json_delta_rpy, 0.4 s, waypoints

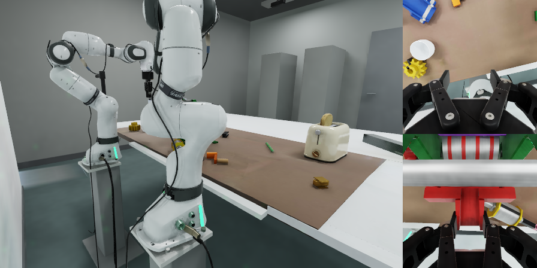R 276 55 171, -4 2 -100, 3 -100 -2, 39. L 280 410 272, -1 0 -100, -26 -97 0, 67. Camera -346 -914 327, 62 75 -22, 77 -64 0

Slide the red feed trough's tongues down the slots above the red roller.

{"right": {"position": {"x": 8.4, "y": 0.8, "z": 0.0}, "rotation": {"roll": -0.6, "pitch": -1.8, "yaw": 0.9}, "grip": 0.00}, "left": {"position": {"x": 0.0, "y": 0.2, "z": -0.7}, "rotation": {"roll": -0.2, "pitch": -0.2, "yaw": 0.0}}}
